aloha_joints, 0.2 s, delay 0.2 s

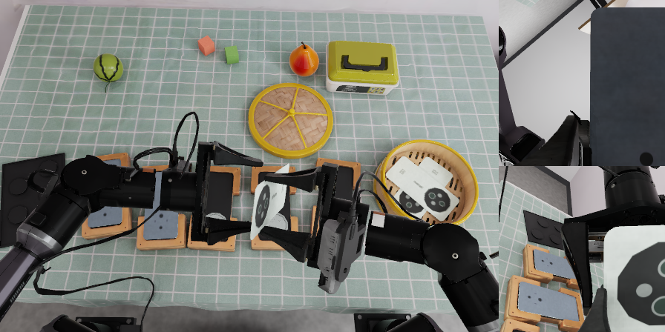R joints 26 55 -53 69 51 -110, 175 -40 361, 29 93 -22, 77 -9 63, 73. L joints -23 74 -59 -80 63 -46, 200 -8 337, 2 -98 -20, 78 -12 62, 94. Camera 9 -4 872, 40 -1 -91, -1 -100 1
[-0.407, 1.289, -1.024, -1.391, 1.101, -0.803, 0.94, 0.452, 0.968, -0.929, 1.207, 0.893, -1.914, 0.73]

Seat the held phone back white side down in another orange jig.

[-0.469, 1.321, -1.011, -1.455, 1.031, -0.757, 0.94, 0.452, 0.968, -0.929, 1.207, 0.893, -1.914, 0.62]
